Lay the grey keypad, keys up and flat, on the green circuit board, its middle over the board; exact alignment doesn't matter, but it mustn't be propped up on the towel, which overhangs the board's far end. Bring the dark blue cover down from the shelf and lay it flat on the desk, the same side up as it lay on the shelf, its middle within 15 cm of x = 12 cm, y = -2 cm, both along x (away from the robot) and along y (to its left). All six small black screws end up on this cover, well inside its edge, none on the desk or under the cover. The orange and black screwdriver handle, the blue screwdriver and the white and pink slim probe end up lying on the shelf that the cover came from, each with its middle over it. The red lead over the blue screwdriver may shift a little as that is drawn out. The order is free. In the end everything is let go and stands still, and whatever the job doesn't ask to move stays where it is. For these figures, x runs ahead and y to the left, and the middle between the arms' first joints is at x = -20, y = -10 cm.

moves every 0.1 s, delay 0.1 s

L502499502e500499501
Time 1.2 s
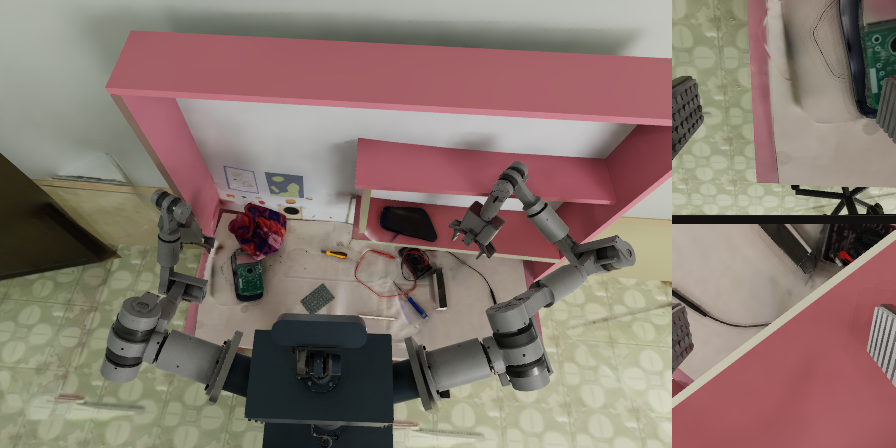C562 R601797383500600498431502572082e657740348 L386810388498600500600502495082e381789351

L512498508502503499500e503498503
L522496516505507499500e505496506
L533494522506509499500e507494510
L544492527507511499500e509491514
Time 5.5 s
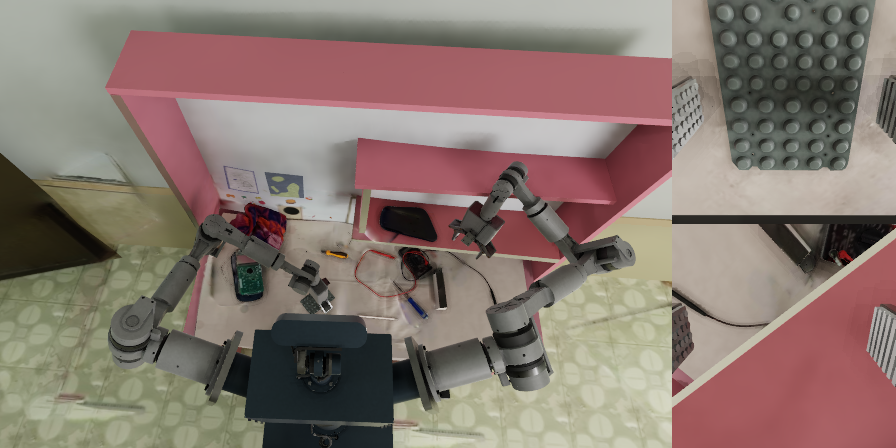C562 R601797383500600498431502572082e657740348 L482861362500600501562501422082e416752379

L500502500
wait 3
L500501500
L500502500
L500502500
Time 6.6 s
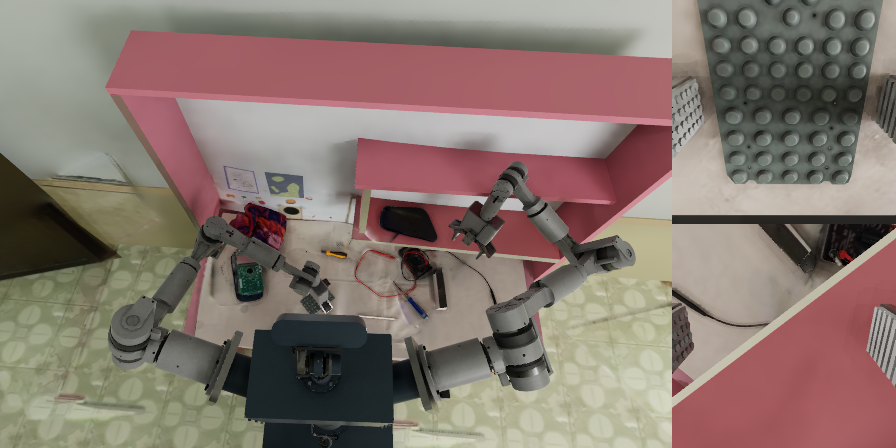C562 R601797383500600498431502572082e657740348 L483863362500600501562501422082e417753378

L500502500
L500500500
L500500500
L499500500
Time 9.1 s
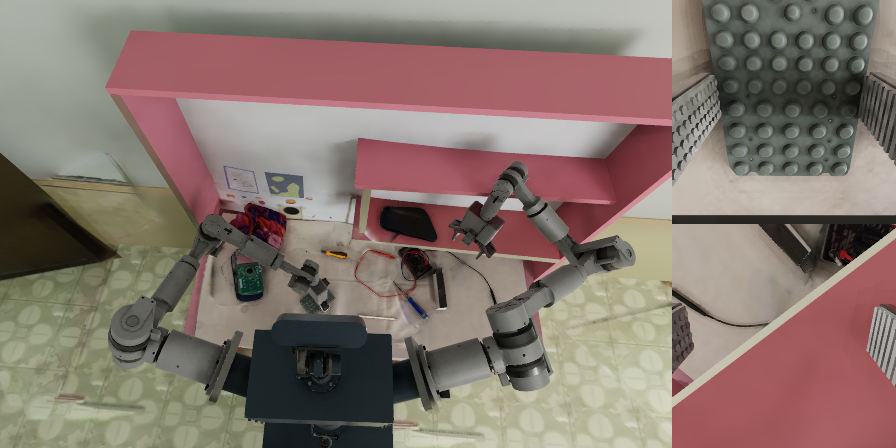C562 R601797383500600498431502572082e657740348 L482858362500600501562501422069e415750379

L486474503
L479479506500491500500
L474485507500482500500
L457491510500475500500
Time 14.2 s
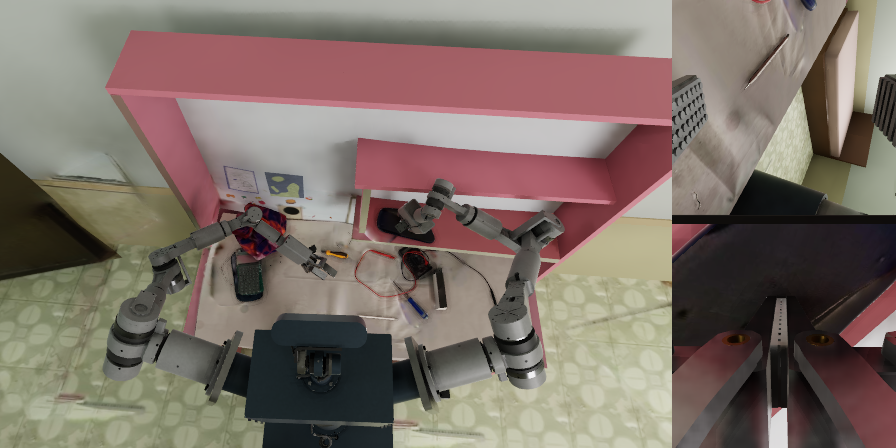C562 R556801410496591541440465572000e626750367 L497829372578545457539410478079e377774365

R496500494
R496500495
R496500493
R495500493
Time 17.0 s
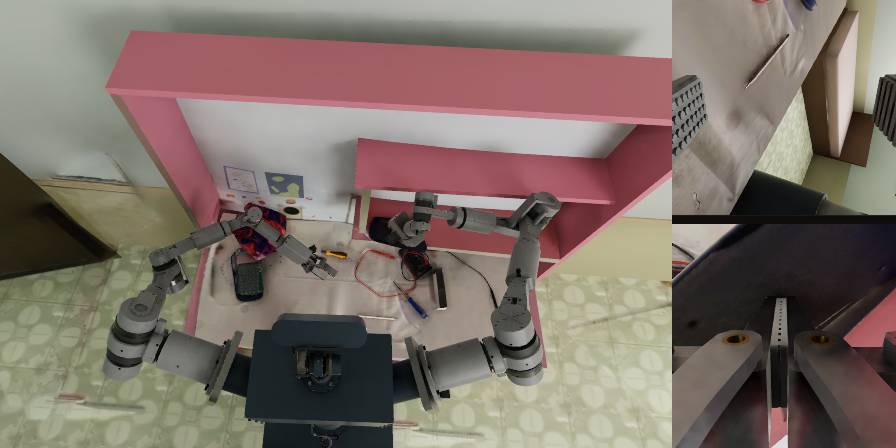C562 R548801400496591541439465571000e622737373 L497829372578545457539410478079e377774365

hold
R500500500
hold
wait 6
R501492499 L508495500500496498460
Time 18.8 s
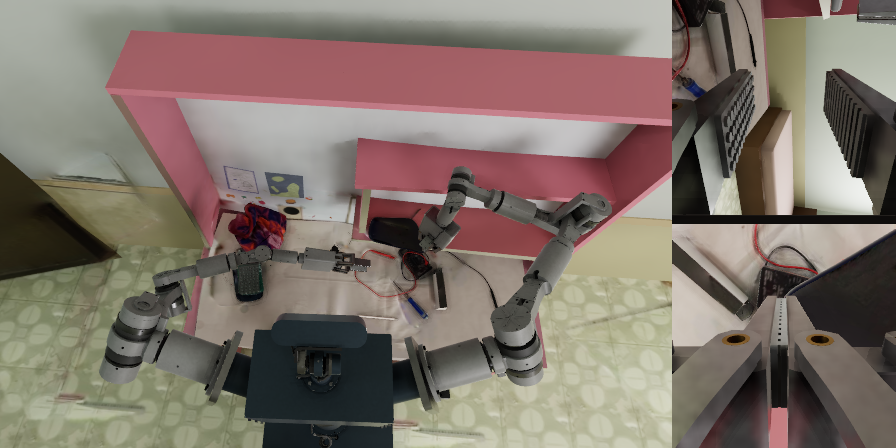C562 R574797382499600505430496571000e644722363 L527811376598518500518402498037e378785353

R566500503 L519492500501491494500e512486521
R549500504499501499500 L518494507501487495500e522479530
R534500503 L521493512502481495500
R515500502 L519496508501484496500
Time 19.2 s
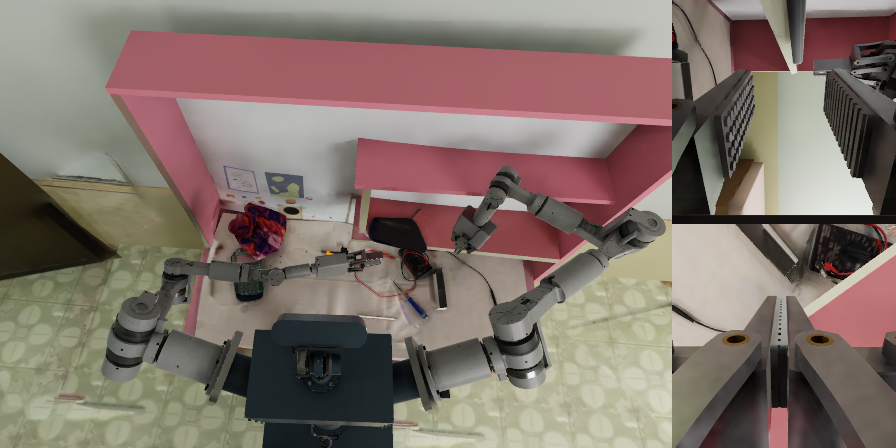C562 R597797381500600502429499571000e661712348 L537805381597506523507400500037e385781359

R505500500 L516497506500487496500
Re499493501 L513498509501489497500
Re499492501 L512498509501491497500
L507499505500495498500
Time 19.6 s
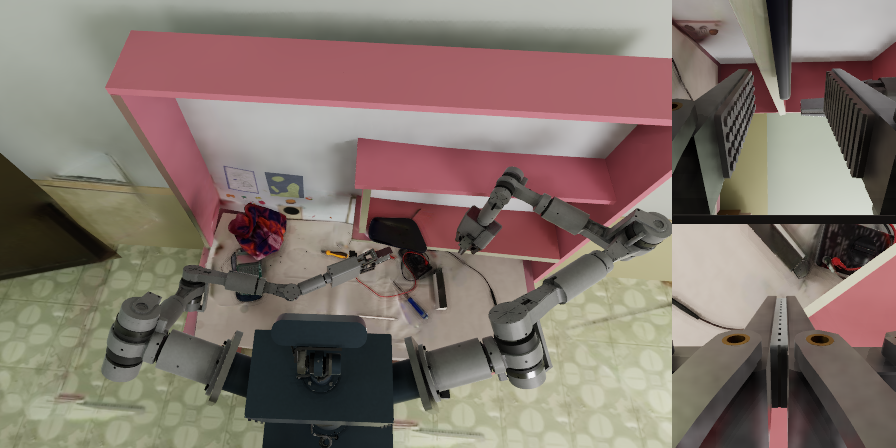C562 R599798381500600501429499571000e663710346 L543804384591501541501400499037e396785355

L503500499
hold
hold
hold
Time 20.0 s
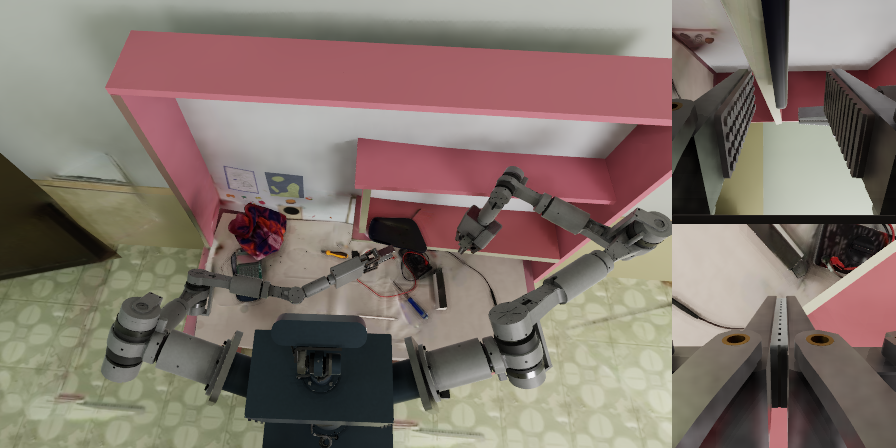C562 R599798381500600501429499571000e663709346 L545804385590500544500400499037e399787353

hold
hold
L508500505
L516500509
L519499509
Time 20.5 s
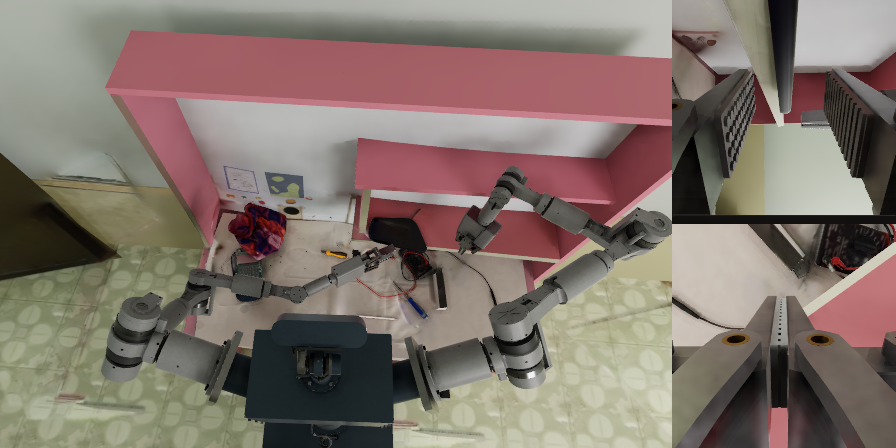C562 R599798381500600501429499571000e663709346 L546804386590500544501400499037e401786354

L518499508
L510499505
L503499501e504495505
Le501496505
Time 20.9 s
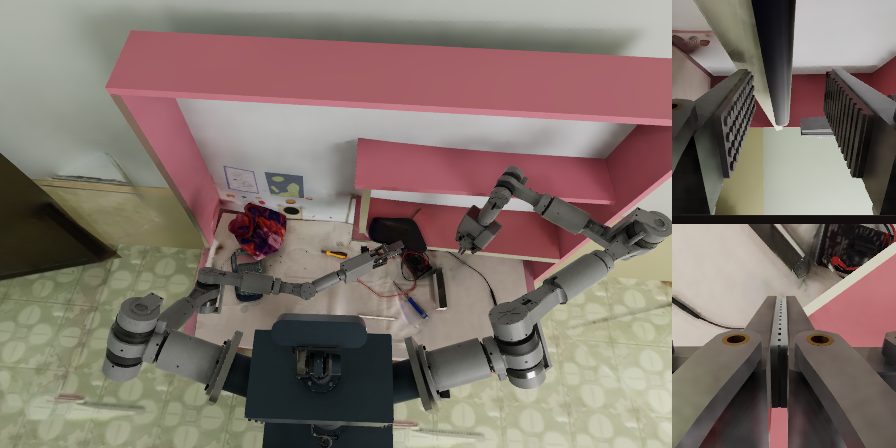C562 R599798381500600501429499571000e663709346 L552804389590500544500400499037e407785354

hold
hold
L500499500500500500471
L500500500500500500471
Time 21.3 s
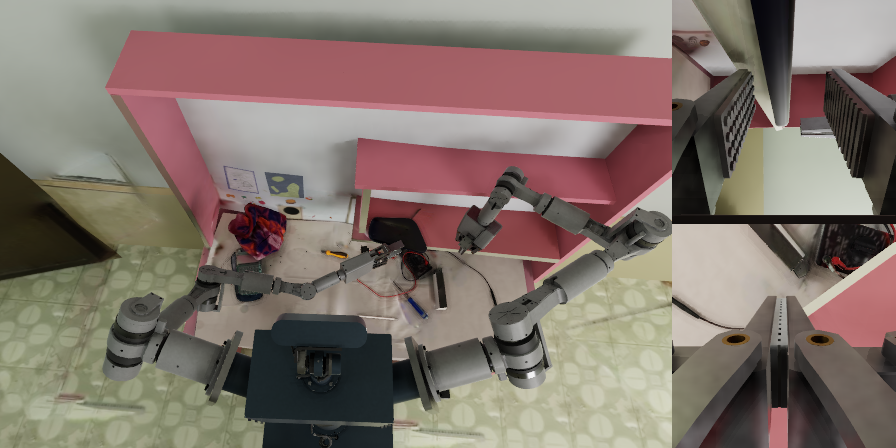C562 R599798381500600501429499571000e663709346 L552804389590500544500400499028e408784355

L500500500500500500480
hold
hold
hold
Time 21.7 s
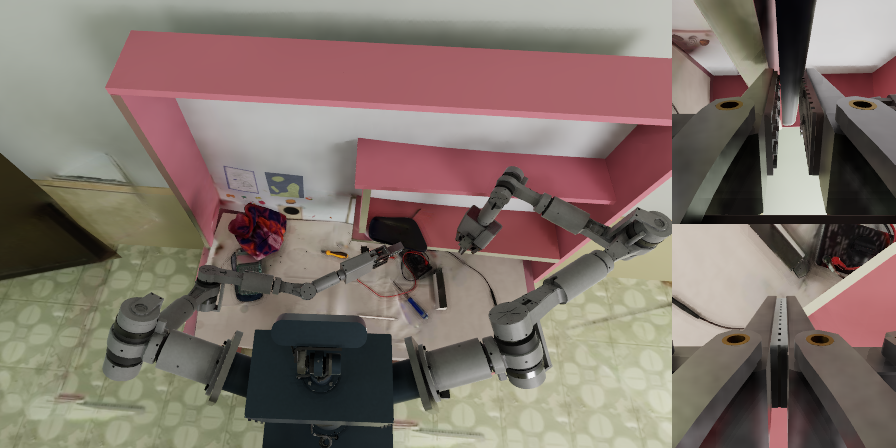C562 R599798381500600501429499571000e663709346 L552804389590500544500400499010e407784356

L501493495500502500500
L501486490500504500500
L506485473500512500500
L510487458500520500500
L501491461501520500500
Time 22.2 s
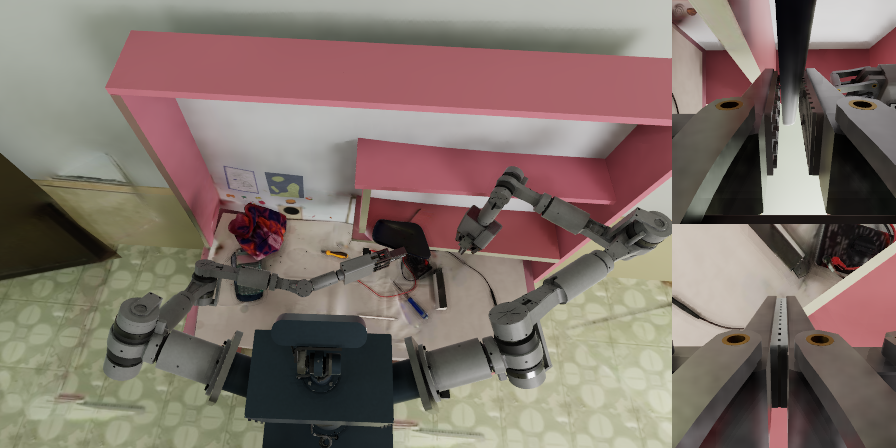C562 R599798381500600501429499571000e663709346 L554799380595500531500400500010e404782359

L492494468501517501500
L472499476500509501500e467496505
L457501480500504501500
L446507483500503502500
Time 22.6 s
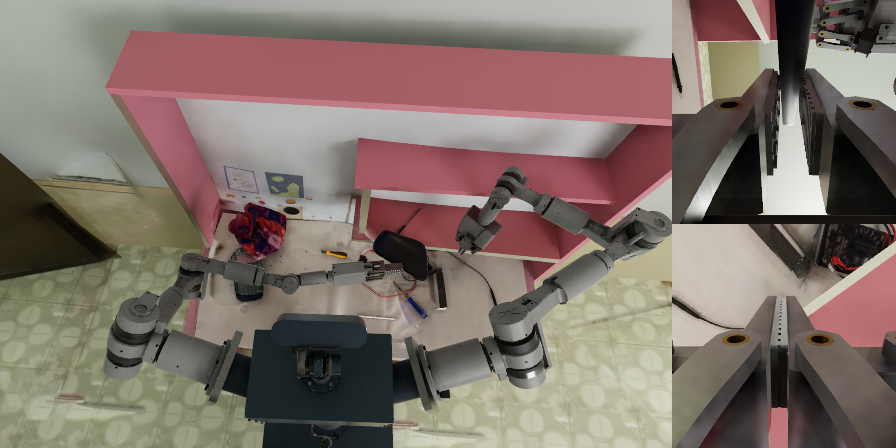C562 R599798381500600501429499571000e663709346 L547796366599500511500400499010e393779362

L440507487500503501500
L438508489500502501500
L438509490500502502500
L440516489500503502500
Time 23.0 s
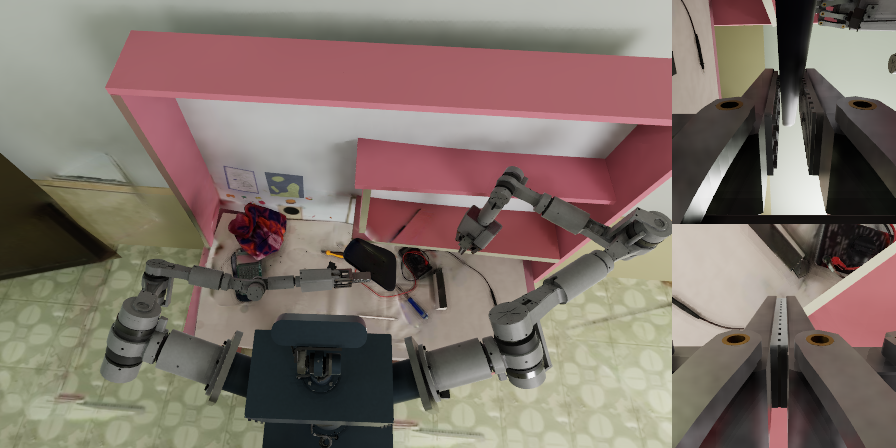C562 R599798381500600501429499571000e663709346 L522799361600502506502400499010e369778358

L442523488500503502500
L450537487500502508500e464481493
L458547488500501513500
L470553489499500514500
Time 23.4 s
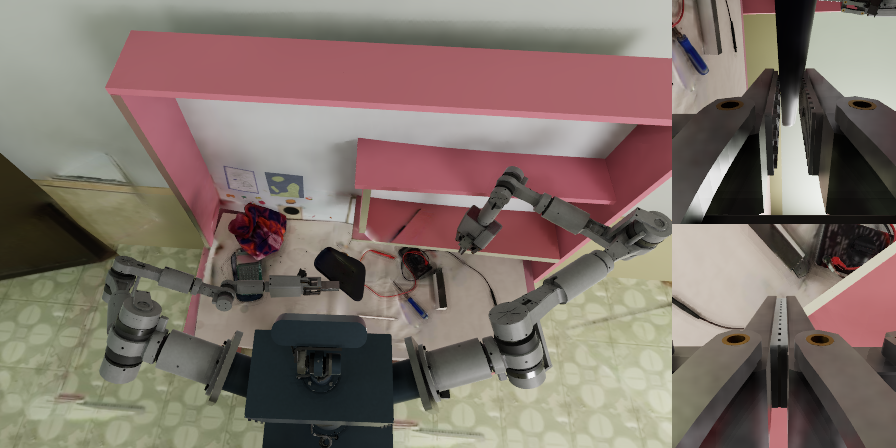C562 R599798381500600501429499571000e663709346 L499810357599510503510400499010e352770356

L480558491499500515500
L486559491498500515500
L489558492498500514500
L493546494498499510500
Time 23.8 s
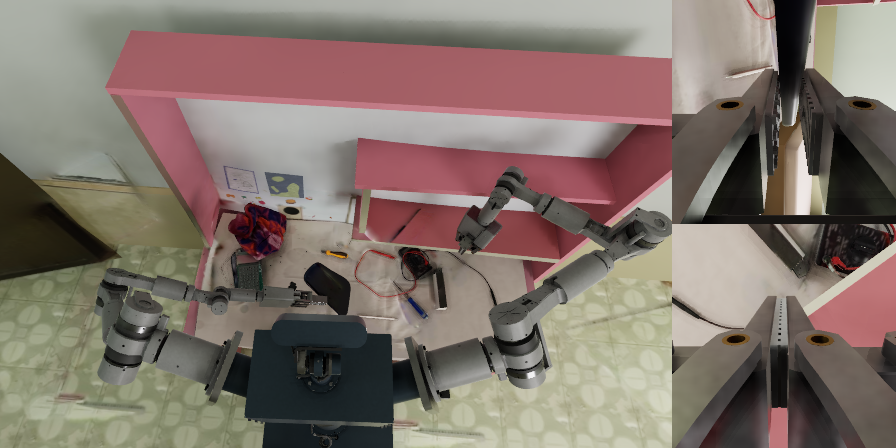C562 R599798381500600501429499571000e663709346 L490839352594535502535406499010e347775346

L495534496499499507500e503530455
L497522499500499504500e504513482
L499514500
L500508497
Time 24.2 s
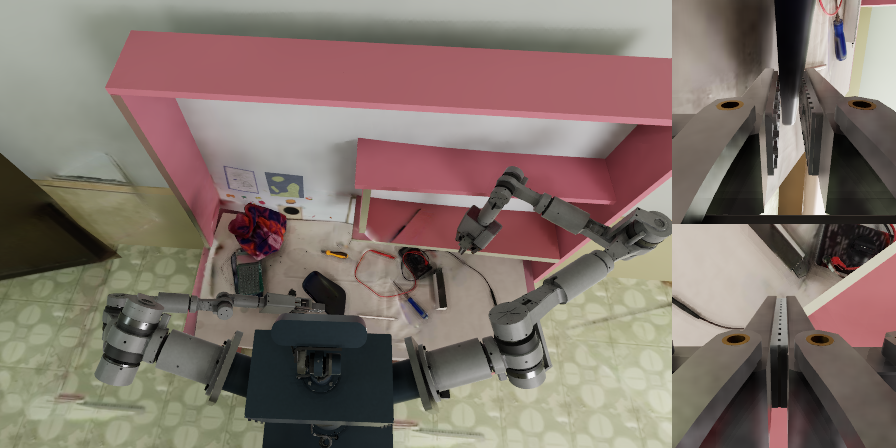C562 R599798381500600501429499571000e663709346 L489850351591541503541409500010e348783336

L500502499e502494513
Le501495511
Le501495510
Le501495510
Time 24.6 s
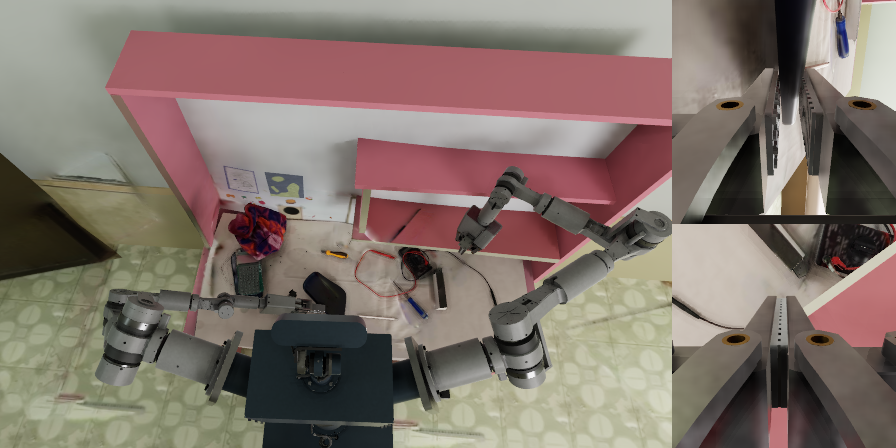C562 R599798381500600501429499571000e663709346 L489850351591541503541409499010e349782338

Le501495510
Le501495510
Le501495510
R490498497500501500536 L500500500500500499521e501494511
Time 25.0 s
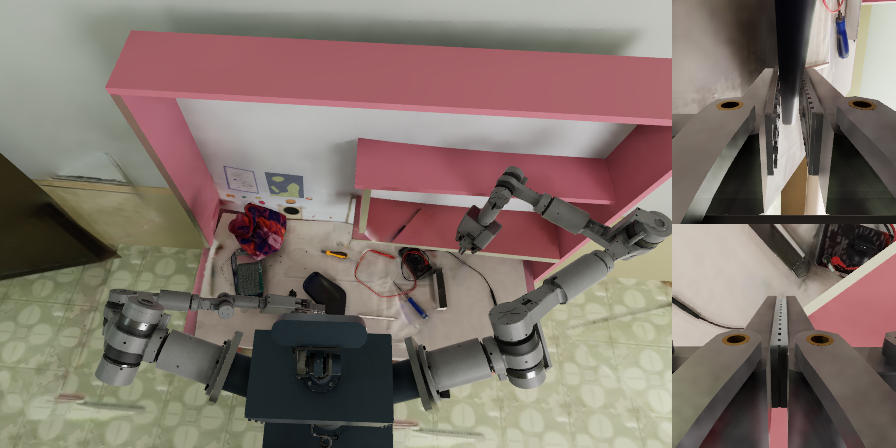C562 R599798381500600501429499571000e662710347 L489850351591541503541409500010e349783337

R480497494501502500536 L500500500500500499521e501494511
R461494489504503501531 L492506500499501507518
R448492485506504501512 L486512499499500513505
R440491483506504502500 L481506503498496513500e504523444
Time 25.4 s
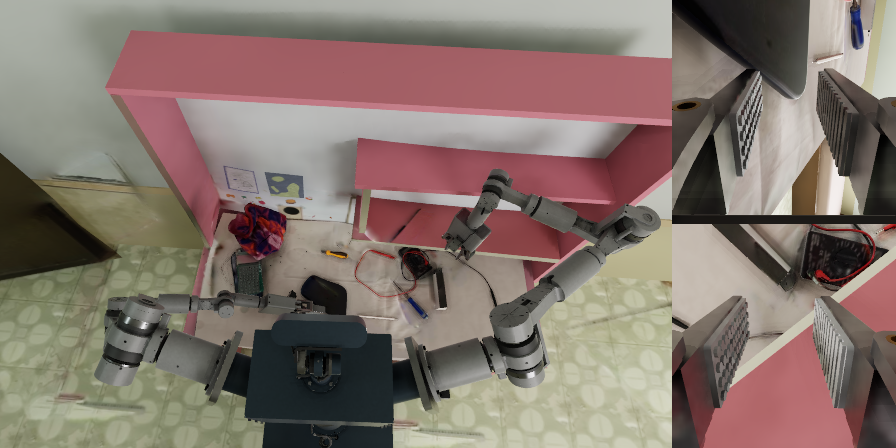C562 R588796379500600505434496575034e656710353 L486853350588548500548412499029e349785331

R437490482506504502500e445450536 L483500499499499513500
R439488484507504500500 L488491497500501515500
R439488484508504500500 L492485496499501517500
R436494482507504501500e420481529 L501479497499501515500
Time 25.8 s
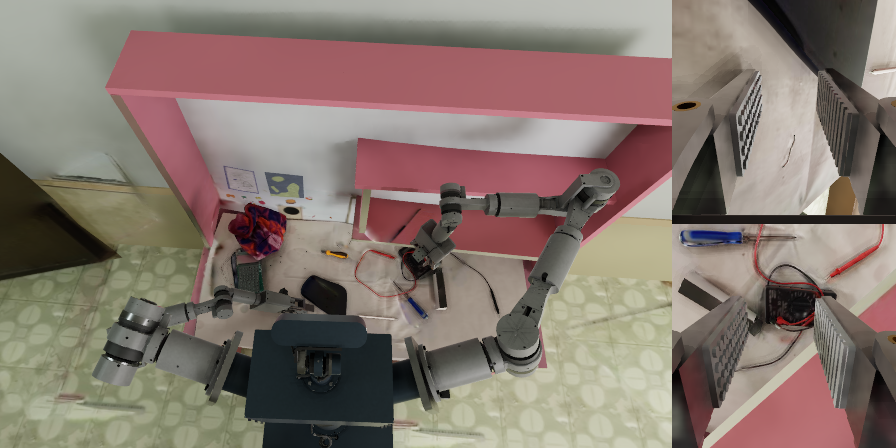C562 R562792372499599514442488580034e633699368 L476855352572570502570428502029e351792317

R437497484507504501500 L509474497500502512500
R436508484507504501500 L508474495500503513500
R437515486508505501500 L506476494500504514500
R442527487503511502500 L501480494500504512500
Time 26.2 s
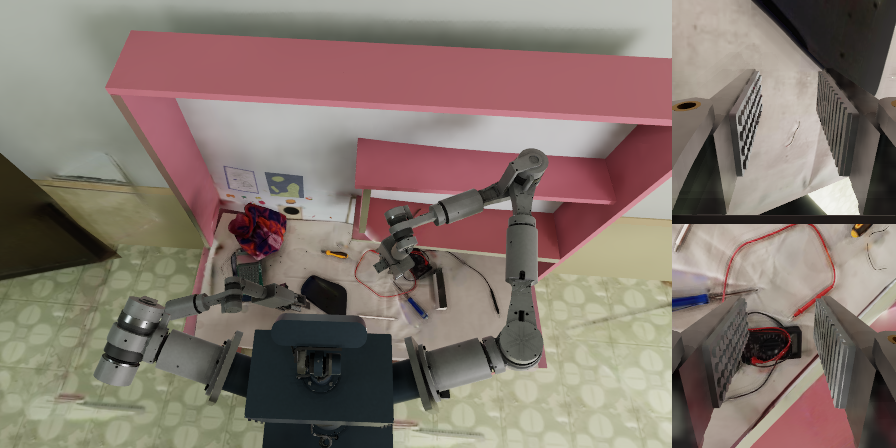C562 R535793367499597525450478584034e599699379 L472847352552586503586448505029e362794327

R446536490499517503500 L495484494500504511500
R457547495497519503500 L475491492499504516500e520495525
R463554497497519504500 L459494491498504519500e515494523
R470558500497519503500 L454496491498503520500
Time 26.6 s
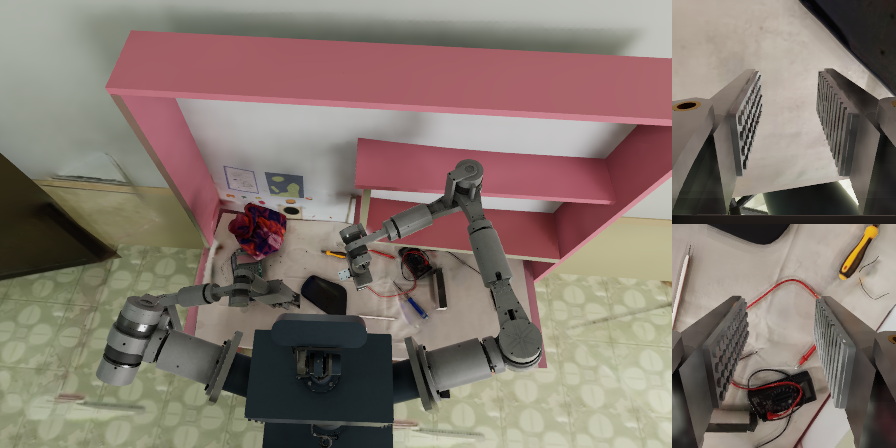C562 R513809366501597526474476593034e575713380 L461843352528596502596472504029e372793338

R473559501496517503500 L452498493499503520500
R476557510496519503500 L466499494499504515500
R478555518497521503500e492551487 L480499495499504509500
R485543534498515502500e498539490 L495500496499504504500e505501501
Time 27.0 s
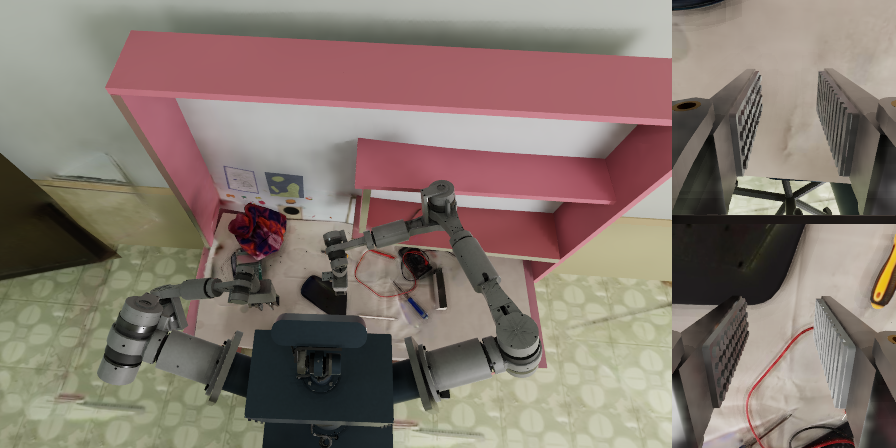C562 R501836372503598521507479598034e567733376 L440842351500600501600500505029e375791343

R492532546499509501500 L504501497500503500500e506504496
R499517556501508501500 L508500496500503498500
R503508555501506501500 L507500496499503499500
R503503541501504500500 L507501497499503499500
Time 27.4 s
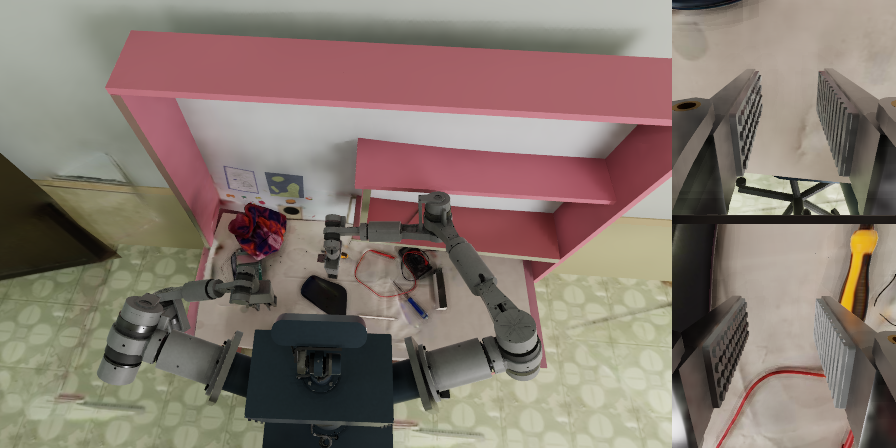C562 R500845394503598520518480596034e566741374 L439842351499600500600501505029e377792342

R503501527500503500500 L507501497500504499500
R500500513 L503500498e504503495
R500500504 L502500499e504504494
L503500498
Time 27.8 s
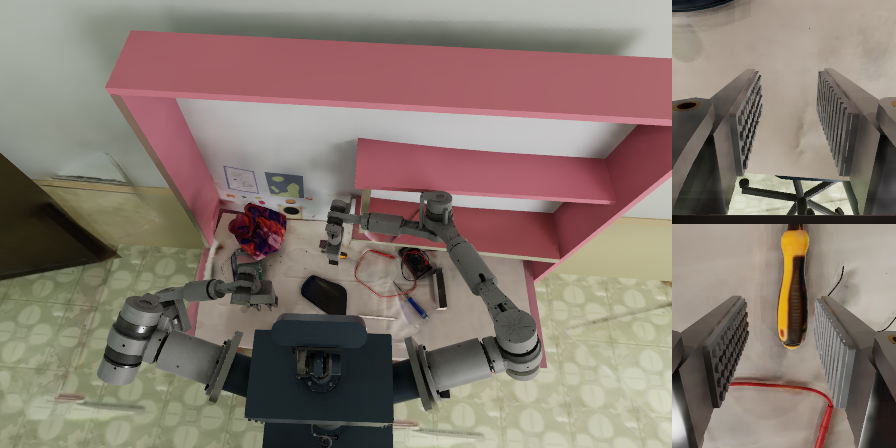C562 R501845401504598520521479596034e566741374 L441842350500600501600500502029e377793342

hold
hold
hold
hold
hold
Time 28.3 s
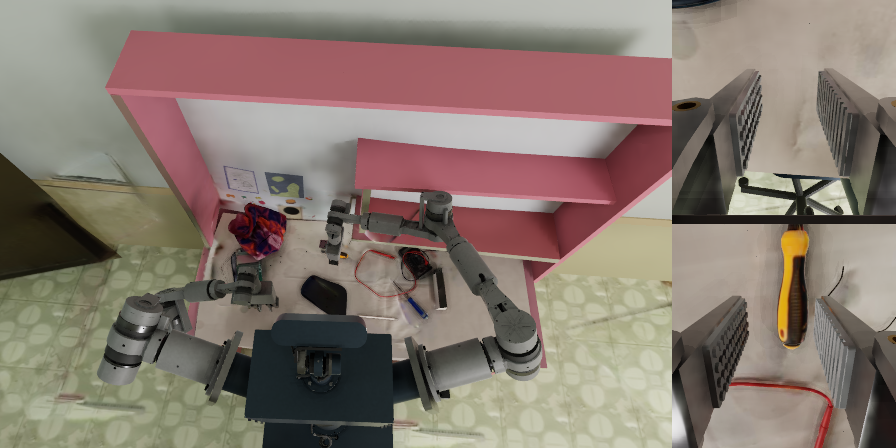C562 R501845401504598520521479596034e566741374 L441842350500600500600500501029e378793342

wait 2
R502507503
R503513507
R505520509500501500500
R505526510
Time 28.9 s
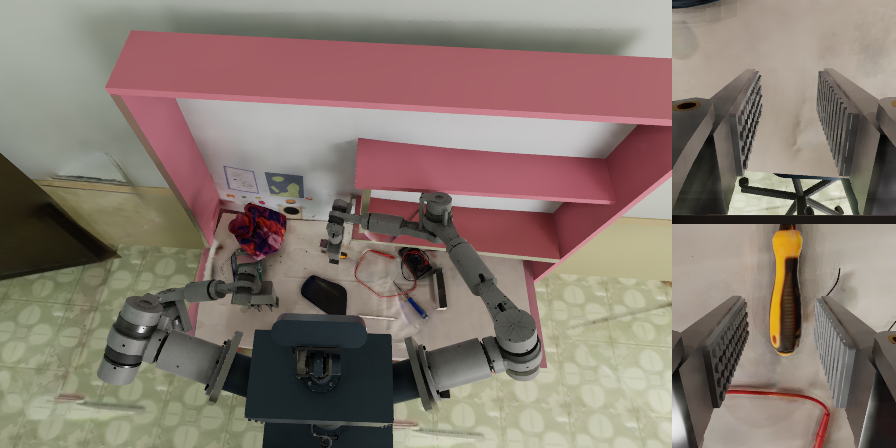C562 R502850404503598521521479596034e566743373 L441842350500600500600500501029e378793342

R504523506
R502518503
R500509501
R500503500
